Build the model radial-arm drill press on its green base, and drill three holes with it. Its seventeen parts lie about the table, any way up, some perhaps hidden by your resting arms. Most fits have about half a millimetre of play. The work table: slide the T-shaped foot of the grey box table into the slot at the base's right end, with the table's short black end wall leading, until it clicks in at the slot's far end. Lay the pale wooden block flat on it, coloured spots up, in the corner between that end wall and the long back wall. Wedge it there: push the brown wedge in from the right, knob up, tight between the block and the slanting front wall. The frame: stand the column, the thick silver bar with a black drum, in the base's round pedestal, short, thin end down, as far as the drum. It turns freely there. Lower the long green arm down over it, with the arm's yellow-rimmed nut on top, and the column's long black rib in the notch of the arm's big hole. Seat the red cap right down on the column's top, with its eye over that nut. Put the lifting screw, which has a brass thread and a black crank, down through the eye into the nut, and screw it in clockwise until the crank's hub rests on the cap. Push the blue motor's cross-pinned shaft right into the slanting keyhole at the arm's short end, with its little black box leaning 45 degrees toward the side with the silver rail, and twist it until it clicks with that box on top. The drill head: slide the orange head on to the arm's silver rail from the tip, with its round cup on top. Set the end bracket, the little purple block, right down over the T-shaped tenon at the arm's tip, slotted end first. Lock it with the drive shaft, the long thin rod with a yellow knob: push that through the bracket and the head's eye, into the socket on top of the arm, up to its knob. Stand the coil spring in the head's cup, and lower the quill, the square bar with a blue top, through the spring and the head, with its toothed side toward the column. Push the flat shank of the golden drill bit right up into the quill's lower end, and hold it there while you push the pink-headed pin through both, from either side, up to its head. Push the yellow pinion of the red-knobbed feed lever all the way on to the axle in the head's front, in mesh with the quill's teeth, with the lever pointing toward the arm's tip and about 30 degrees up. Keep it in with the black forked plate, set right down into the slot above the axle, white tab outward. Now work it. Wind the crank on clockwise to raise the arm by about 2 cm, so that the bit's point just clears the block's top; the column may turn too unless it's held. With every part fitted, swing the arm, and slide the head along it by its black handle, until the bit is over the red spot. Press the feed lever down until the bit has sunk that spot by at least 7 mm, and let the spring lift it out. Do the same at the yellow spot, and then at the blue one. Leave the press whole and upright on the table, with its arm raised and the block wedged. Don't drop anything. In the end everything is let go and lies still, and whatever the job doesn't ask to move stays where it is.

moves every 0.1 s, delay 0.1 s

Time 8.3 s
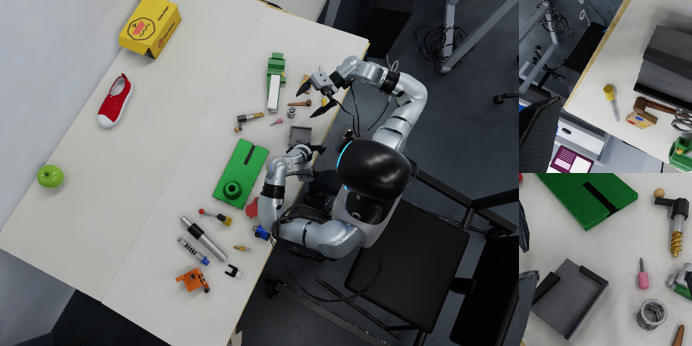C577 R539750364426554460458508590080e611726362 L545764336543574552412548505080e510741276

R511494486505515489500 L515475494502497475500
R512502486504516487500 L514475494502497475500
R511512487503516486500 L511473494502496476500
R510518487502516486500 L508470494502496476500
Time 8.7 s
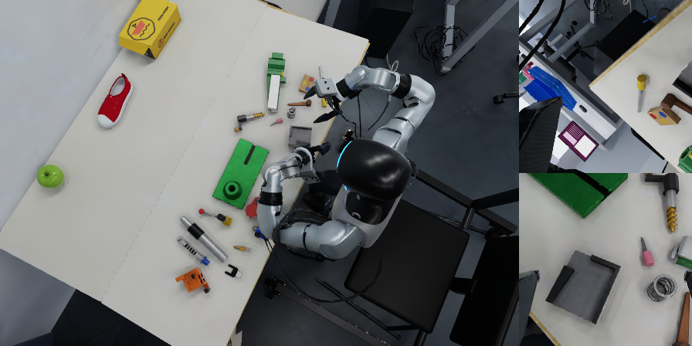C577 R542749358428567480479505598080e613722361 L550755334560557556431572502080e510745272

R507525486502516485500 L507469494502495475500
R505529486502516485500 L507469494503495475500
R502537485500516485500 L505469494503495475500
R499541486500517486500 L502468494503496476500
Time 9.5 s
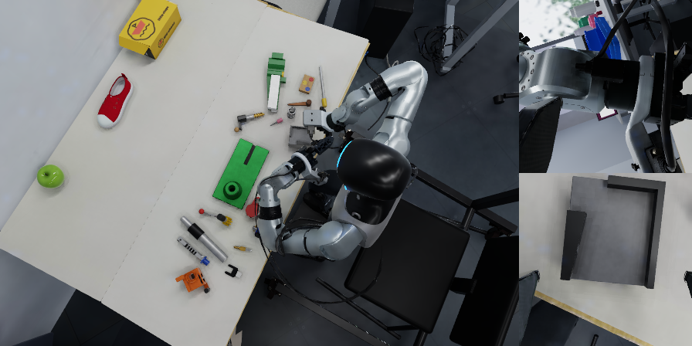C577 R543773348452588502506501600080e597705365 L551737331572521566472596500080e513749264

R485498507501507504500 L497472495503496479500
R488490508502504504500 L492469494503495477500
R493493507502503502500 L489468494503495476500
R496495506502503501500 L486469494503494476500
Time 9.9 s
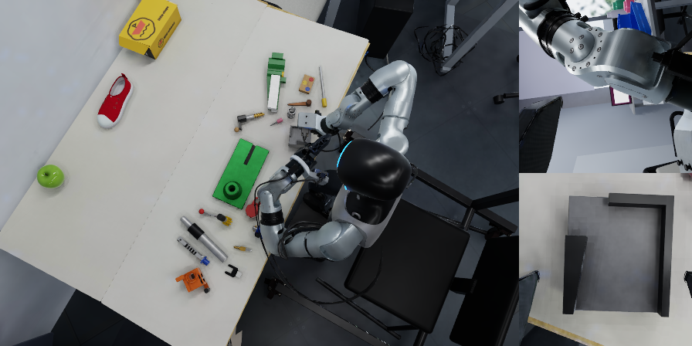C577 R540774348450586504510501599080e593706366 L548728330571501570496600503080e515752261

R497496506502502501500 L486469494503494476500
R499498505 L484471494503494476500
R501500503 L483471494503494476500
R503502502 L480473494503494477500
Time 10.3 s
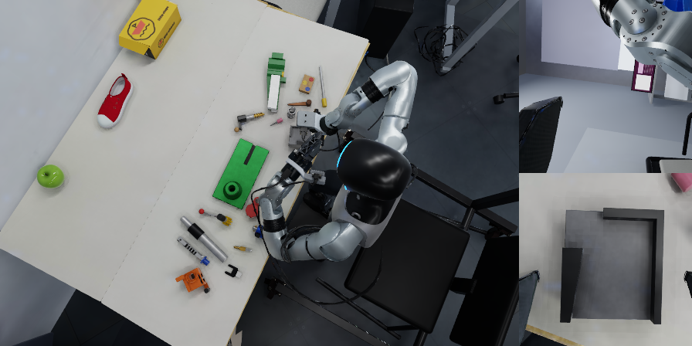C577 R539773349448585506511500599080e593707366 L542718329562480576523597507080e517754258

R502501501 L479474493503494477500
L478475493503495476500
L477475493503495476500
L475478494503495476500
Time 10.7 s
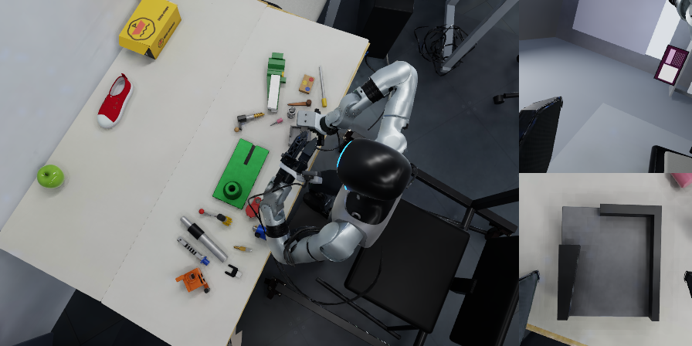C577 R540773350449586506511500599080e594707366 L533709327548462579547587513080e520756256

L473481493503494476500
L471484493503494476500
L471484493503494477500
L470487493503494477500
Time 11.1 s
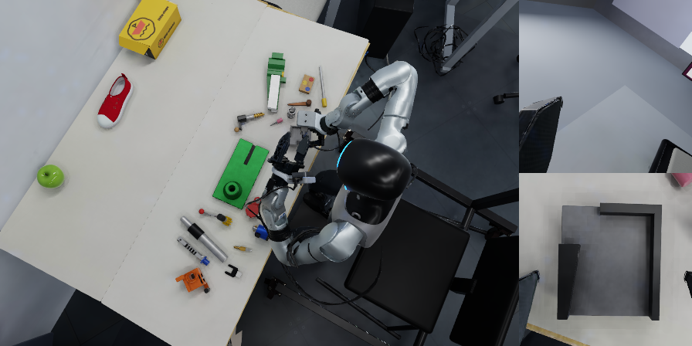C577 R540773350449586506511500599080e594707366 L523703325529449581568571521080e522758255

L470490493502494477500
L469493493502494476500
L469494493502495477500
L468497492502495477500
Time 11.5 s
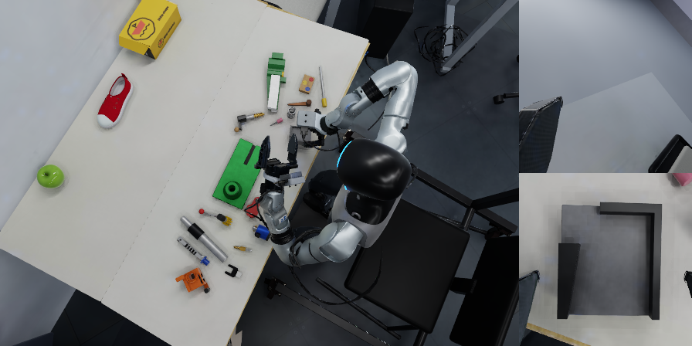C577 R540773350449586506512500599080e594707366 L511700322507441580582549529080e524759254

L468500492502495477500
L468503492502495476500
L469505493502495476500
L470509492501496477500
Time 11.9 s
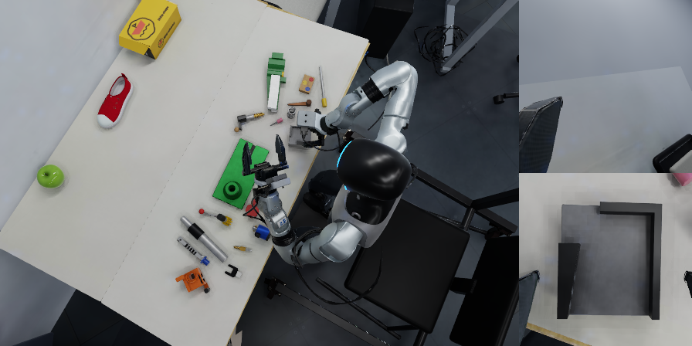C577 R540773350449586506512500599080e594707366 L499700319484439578590525537080e526760255

L470512492501496477500
L471514492501496477500
Re502505501 L472515493501496476500
Re502505501 L475519492501497476500
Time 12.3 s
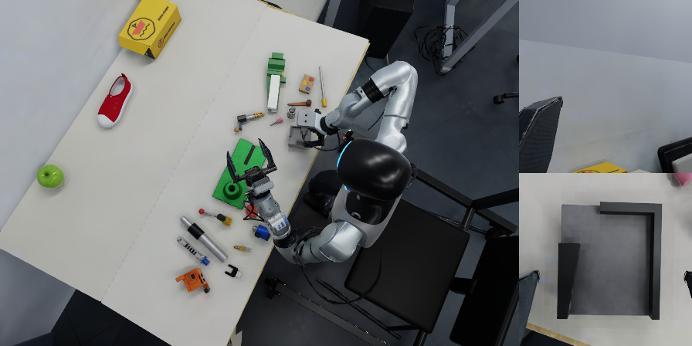C577 R540774350450586506512500599080e594708366 L487704316463445575590499543080e528761255

R496497501 L477523492500498476500
R492494502502499503500 L480525492500498477500
R498498501 L482526493500498477500
R502502500 L485529493500499477500
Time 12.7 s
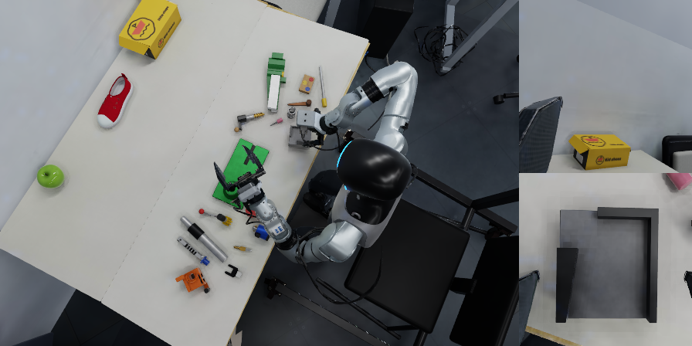C577 R539773350449586507512499599080e594708366 L478712312445457572584473548080e530762255

R502501499 L488531493500500477500
L493533493500501476500
L496534494499502476500
L501536495499503477500
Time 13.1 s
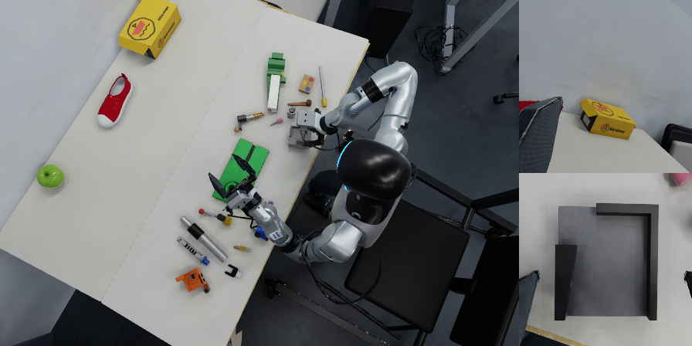C577 R540773350449586507512499599080e594709366 L473724308434475570571450549080e533764254

L504537495499504477500
L510538496499505477500
L515538497499506477500
L523537498498507478500
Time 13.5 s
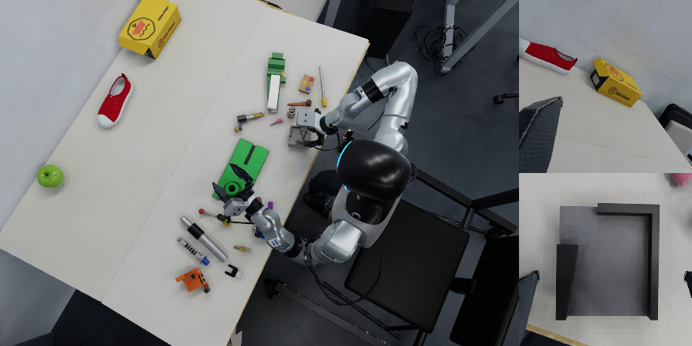C577 R540773350449586507512499599080e594709366 L474738305431495572556433548080e537765252

L527536499498508479500e518500482
L522523501499507486500e512499485
L525521502499508487500
L530522503499509486500
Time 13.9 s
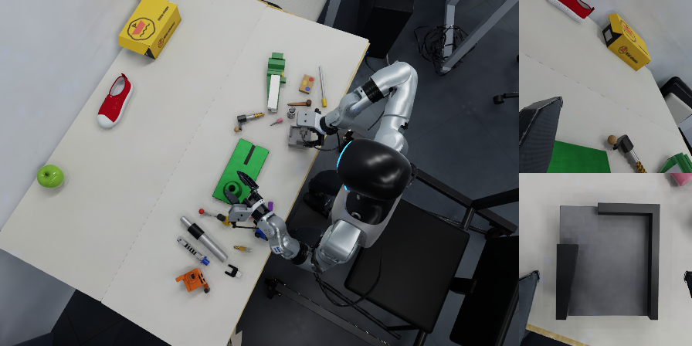C577 R540773350449586507512499599080e594709366 L480748304435509576544423547080e543765247

L530522502498509487500
L533520503498509488500
L537520504498510488500
L539520504498510488500
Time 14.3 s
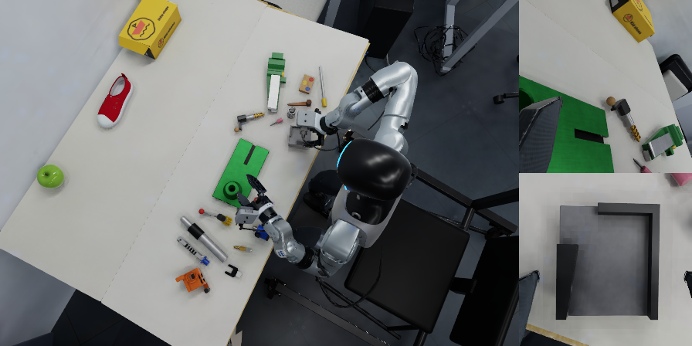C577 R540773350449586507512499599080e594709366 L490757303444522580534418546080e548765244

L528511506500508493500
L525508506500507494500
L525507506500507495500
L527508506500507494500
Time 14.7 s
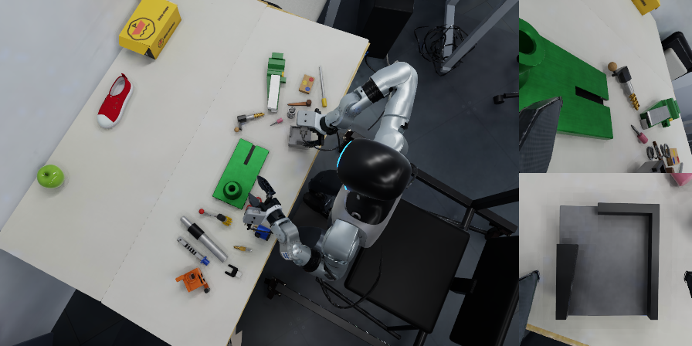C577 R540773350449586507512499599080e594709366 L497760304450527583530416545080e553764242

L523507505500506495500
L520505505500505496500
L518504504500505497500
L518504505500505497500
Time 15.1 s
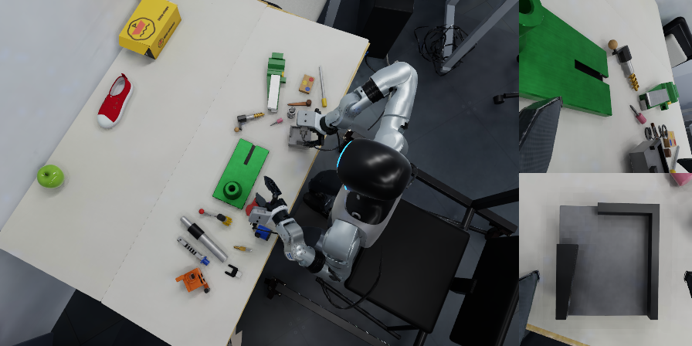C577 R540773350449586507512499599080e594709366 L502763304454529584529415545080e556763241

L517504504500505497500
L517503504500504497500
L516503504500504497500
L513502504501504497500
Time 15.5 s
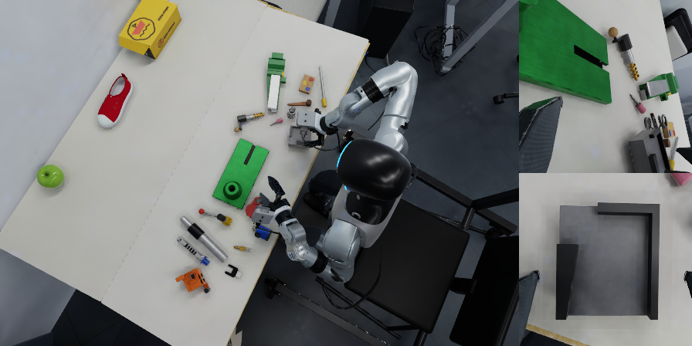C577 R540773350449586507512499599080e594709366 L505764304457530585528415545080e558763241

L510502504500503498500
L509501503500503498500
L509501503500503498500
L508501503501503498500
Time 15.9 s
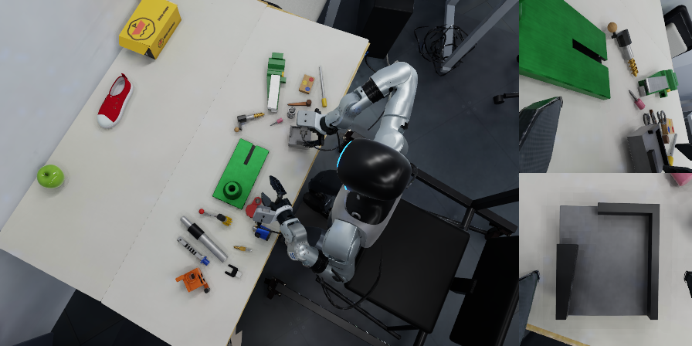C577 R540773350449586507512499599080e594709366 L505764305457531585527415545080e558763241

L508501503
L507500502
L504500501
L502499501
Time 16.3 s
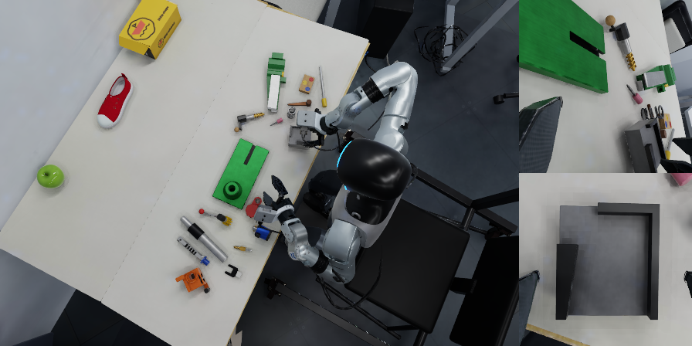C577 R540773350449586507512499599080e594709366 L507764305460531586527414544080e559763241

hold
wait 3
R500500502e500499500
R500497506502499500500e502497499
R501494512504498500500e505495498
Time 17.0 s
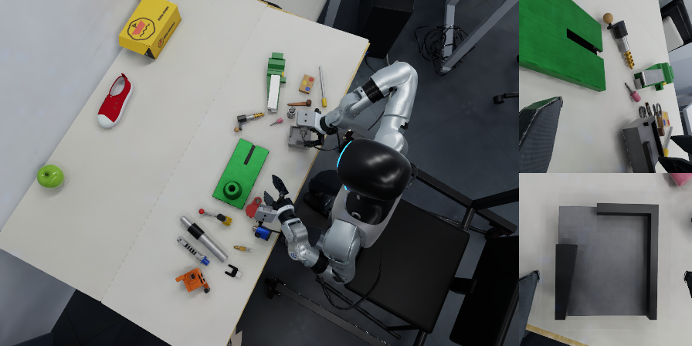C577 R540773350449586507512499599080e595708366 L507764305460531586527414543080e559763241

R502492518506498501500e508493497
R503488523508498501500e511491496
R505485527510498501500e514491495
R508484530510498500500e517492494
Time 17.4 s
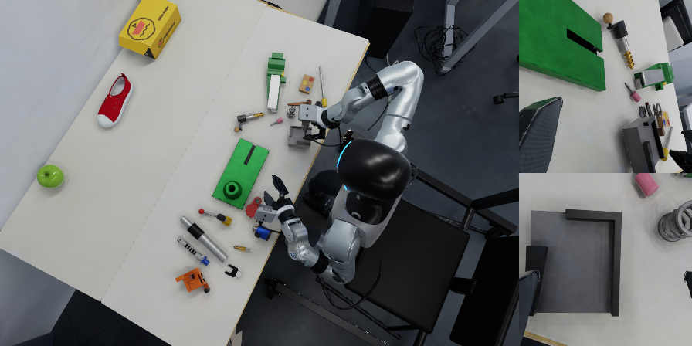C577 R540768357447584513510490599080e599705365 L507764305460531586527414543080e559763241

R510484532509499501500e520495493
R511482532508501502500e522499492
R515485530506502501500e524504492
R520492526503504499500e523510493
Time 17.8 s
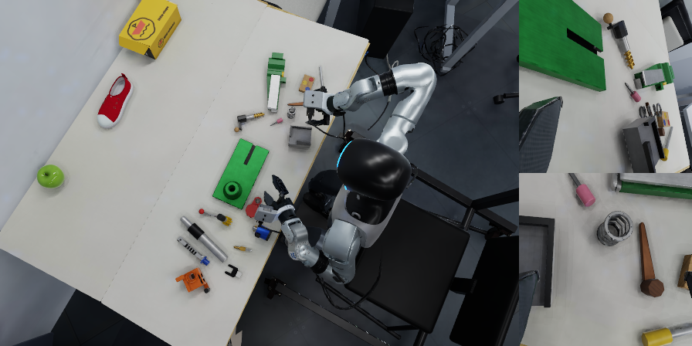C577 R542760368442578523511480597080e606705362 L507764305460531586527414543080e559763241

R523498522499505498500e521514493
R521501517497505499500e519518494
R518503512495504500500e516521495
R514506507494503501500e512523496
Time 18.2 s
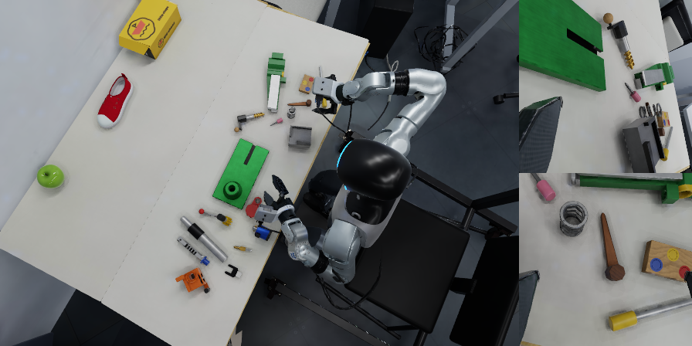C577 R548757375441577525518482597080e614710359 L507764305460531586527414543080e558763241

R511508503492502500500e508523498
R507509500492501501500e504522499
R505509498492500500500e502520500
R503510497493500500500e501517500
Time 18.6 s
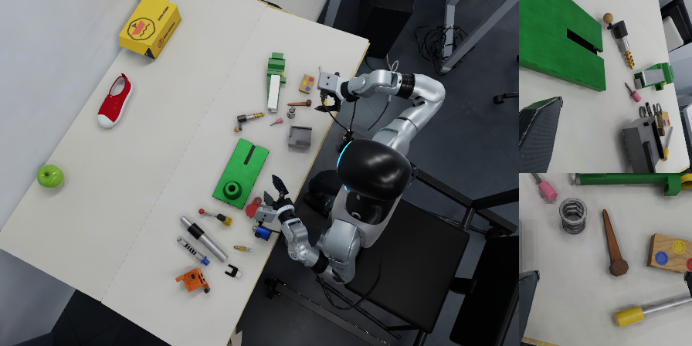C577 R550758375438576519521493598080e617718358 L507764305460531586527414543080e558763241

R501507497494499500500e499512501
R502506498496499499500e499507500
R502503499e499502500
hold
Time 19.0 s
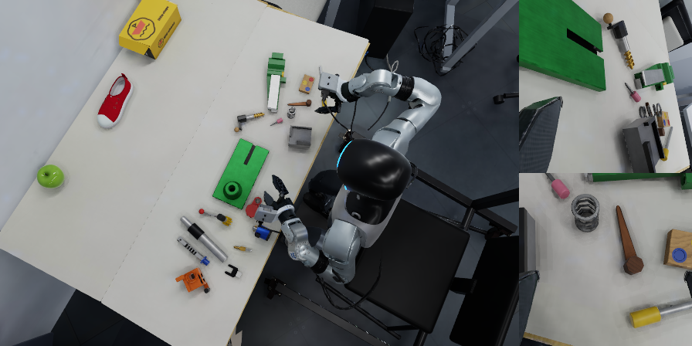C577 R550760374437576514520499598080e617723358 L507764305460531586527414543080e558763241

hold
hold
hold
R495506490500499498500
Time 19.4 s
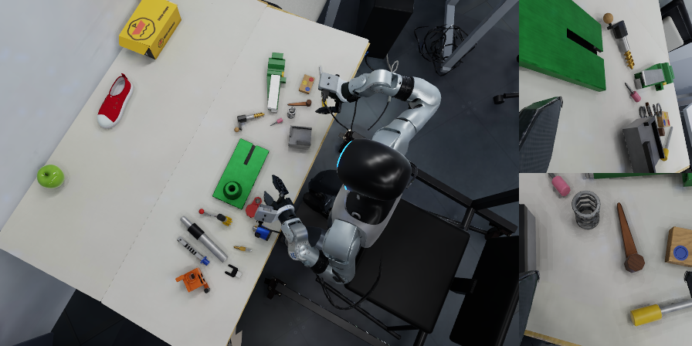C577 R550760374437577514520498598080e616722359 L507764305460531586527414543080e558763241

R489512478500498496500
R485517466498497495500
R484519462497497494500
R486520463496498494500
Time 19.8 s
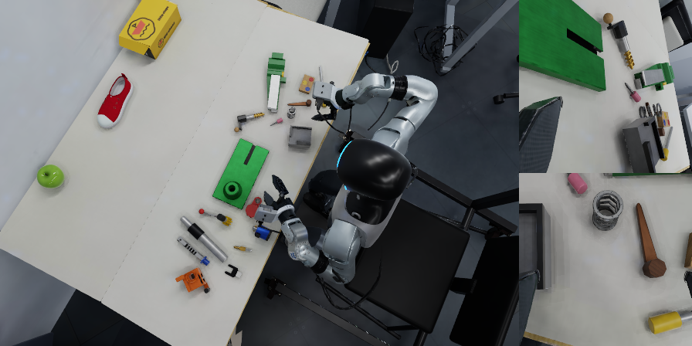C577 R546764366441580513516496599080e612719361 L507764305460531586527414543080e558763241

R491515473496499496500
R495514477495501496500
R495512480496501497500
R494511481497500497500
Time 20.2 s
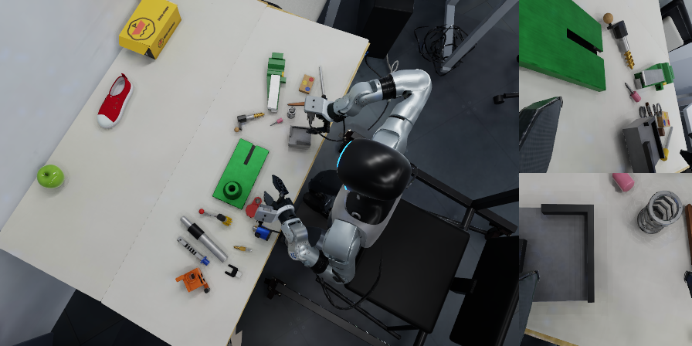C577 R541768358444582510513497599080e605713365 L507764305460531586527414543080e558763241

R498513484496501497500e466461496
R504516485495502494500e471471497
R518525489496504488500e476469494
R523531489494505486500e482479495
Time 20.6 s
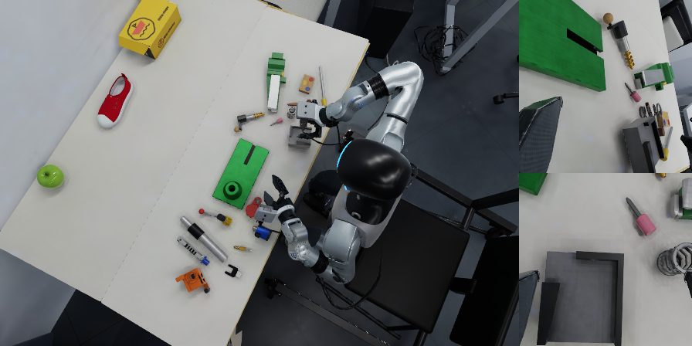C577 R534765354439579509509496600080e597708367 L507764305460531586527414543080e558763241

R523530489494504487500e486486495
R523530490495504487500e490493495
R521528492496504488500e495502495
R514518494497503492500e502508495
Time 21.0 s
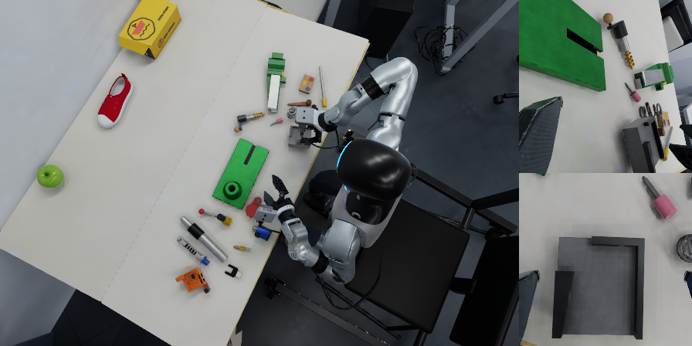C577 R540773351449586507512499599080e593705368 L507764305460531586527414543080e558763241

R498500497e505504493
R493493500501499503500e505500492
R495495500e505499492
R499498499e505499492
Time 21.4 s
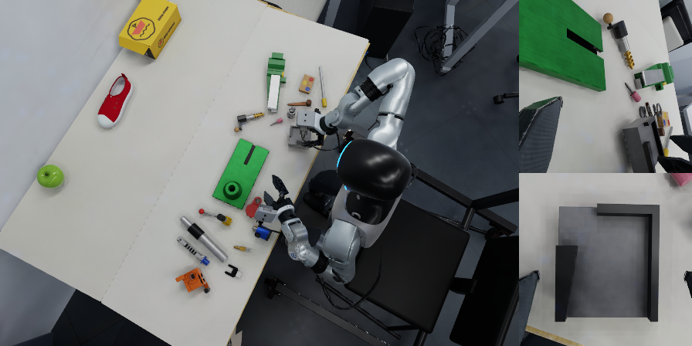C577 R539773350449586507512499599080e592707368 L507764305460531586527414543080e558763241

Re504499492
Re504498492
Re504498492
Re504499492
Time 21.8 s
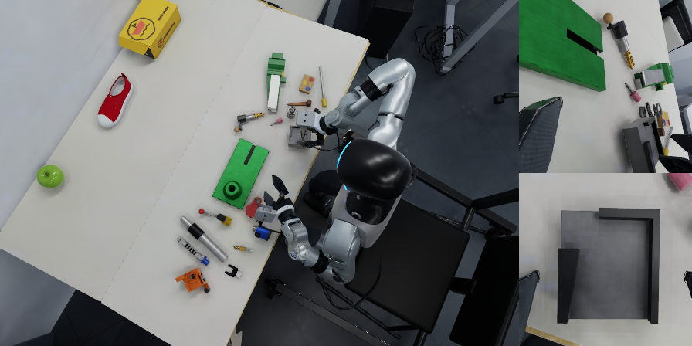C577 R539773350448585507512499599080e592707368 L507764305460531586527414543080e558763241

Re504499492
Re504499492
Re504499492
Re504499492
R498503501
R497505501
R495507502
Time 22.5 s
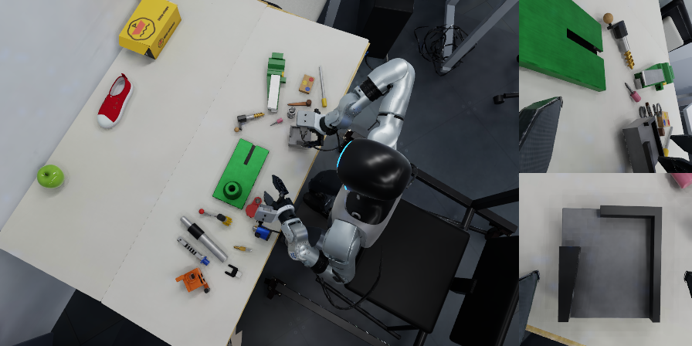C577 R539774349449586506512500599080e591708368 L507764305460531586527414543080e558763241

R495507502
R495505502
R495504502
R494505503
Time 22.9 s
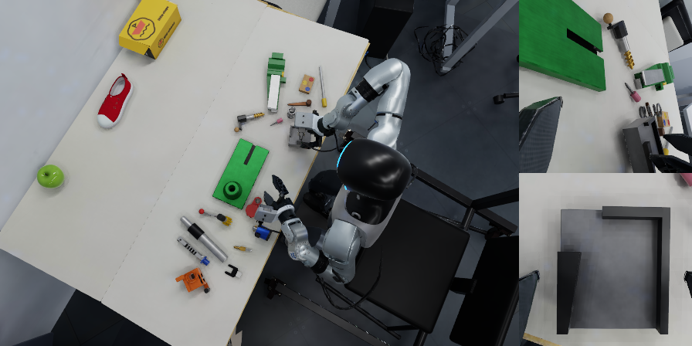C577 R538776349450586506513501599080e589709369 L507764305460531586527414543080e558763241

R494507502
R494507503
R495504502
R495504503
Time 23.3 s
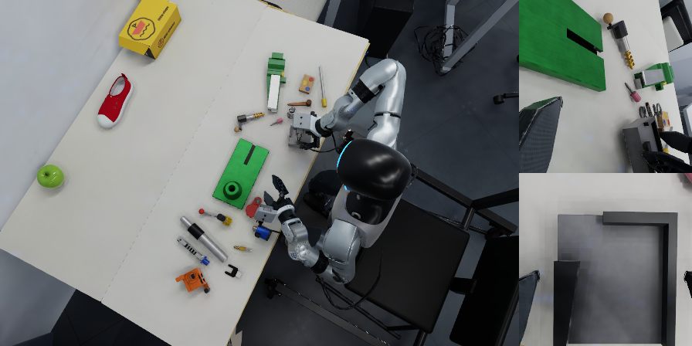C577 R537778350450586506513500599080e587710370 L507764305460531586527414543080e558763241

R495505502
R494507502
R494507502
R495504502
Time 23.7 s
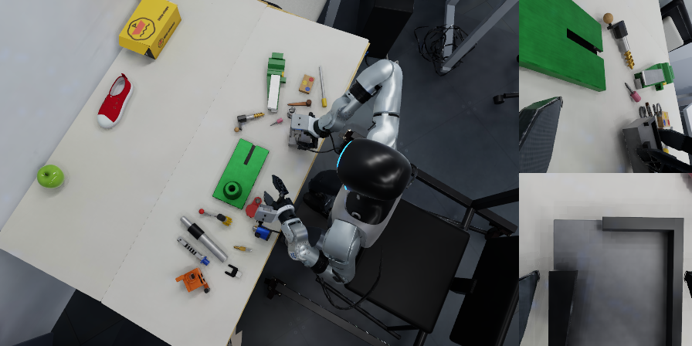C577 R536781350450586506513501599080e585712370 L507764305460531586527414543080e558763241

R494504503
R494505502
R494506502
R494506502
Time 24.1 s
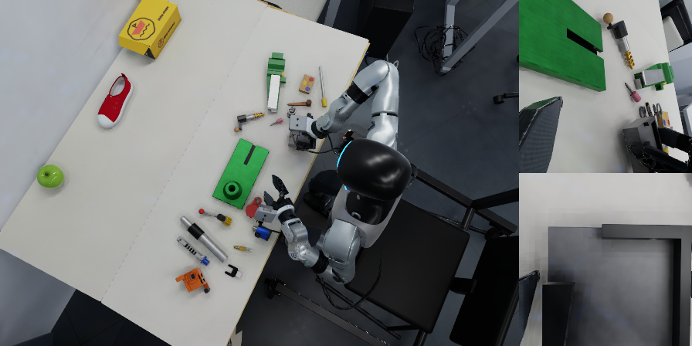C577 R534783350450586506513500599080e583713370 L507764305460531586527414543080e558763241

R495504502
R496502501
R497499501
R497499501
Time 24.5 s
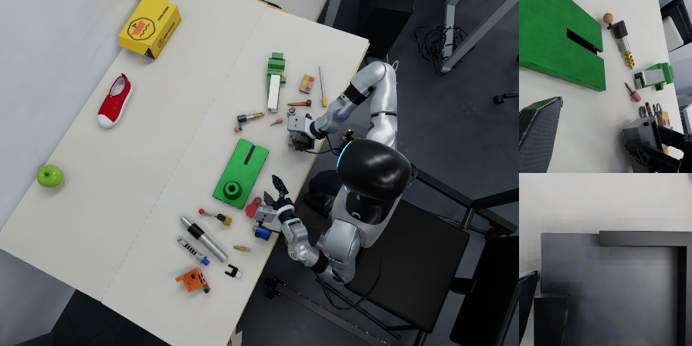C577 R534784350450586506513500599080e582714371 L507764305460531586527414543080e558763241

R497499501
R498499501
R498499500
R498499500
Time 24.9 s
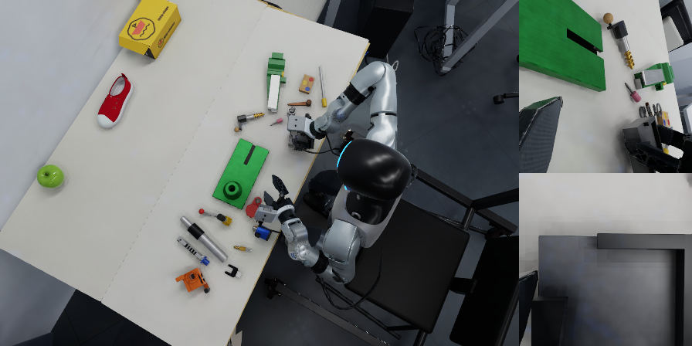C577 R533784351449586507513500599080e582714371 L507764305460531586527414543080e558763241

hold
hold
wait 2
R500500500500500500460
R500500500500500500460
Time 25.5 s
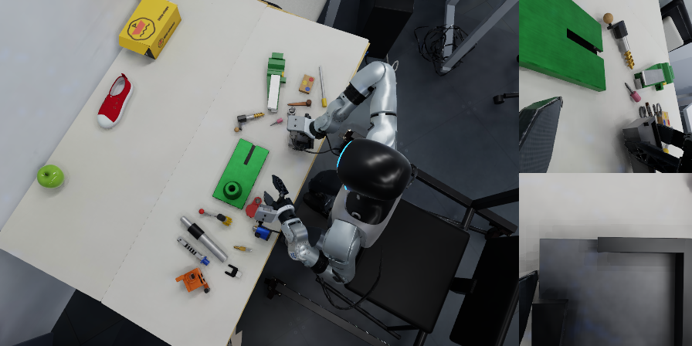C577 R533784351449586507512500599065e582714371 L507764305460531586527414543080e558763241

R500500500500500500460
R500500500500501500460
R500500500500500500460
R500500500500500500460
